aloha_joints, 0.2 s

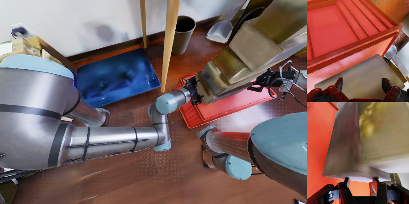R joints 37 -99 112 -72 -41 -17, 454 -428 302, 39 73 -56, 58 28 77, 57. L joints 12 -76 117 -189 -64 16, 375 -205 290, 58 -66 -48, 81 38 45, 88. Camera 79 6 766, 36 10 -93, 12 -99 -6
[0.204, -1.334, 2.045, -3.296, -1.126, 0.284, 1.00, 0.649, -1.720, 1.956, -1.252, -0.716, -0.298, 0.65]

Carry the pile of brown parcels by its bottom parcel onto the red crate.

[0.203, -1.326, 2.049, -3.312, -1.127, 0.284, 1.00, 0.650, -1.718, 1.969, -1.256, -0.718, -0.301, 0.64]
